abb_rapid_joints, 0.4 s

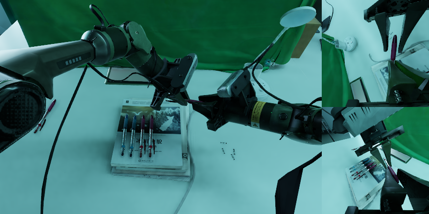R joints 19 94 -42 -59 -37 39, 362 -58 156, 57 72 -40, 78 -63 -1, 25. L joints -29 117 -98 -36 59 114, 386 -17 144, 5 -63 -77, -82 42 -39, 8. Camera 5 53 518, 68 -2 -73, 2 -100 4
T_ROB_R: MoveAbsJ [19.1,94.0,-42.0,-58.7,-36.7,39.3], vmax, fine, tool0;
T_ROB_R: g_MoveTo 24.6;
T_ROB_L: MoveAbsJ [-29.2,116.8,-97.9,-36.0,58.8,113.6], vmax, fine, tool0;
T_ROB_L: g_MoveTo 8.1;

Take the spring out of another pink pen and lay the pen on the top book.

T_ROB_R: MoveAbsJ [19.3,94.0,-41.9,-58.5,-36.6,39.1], vmax, fine, tool0;
T_ROB_R: g_MoveTo 0.0;
T_ROB_L: MoveAbsJ [-29.2,116.7,-97.8,-36.0,58.7,113.6], vmax, fine, tool0;
T_ROB_L: g_MoveTo 0.0;
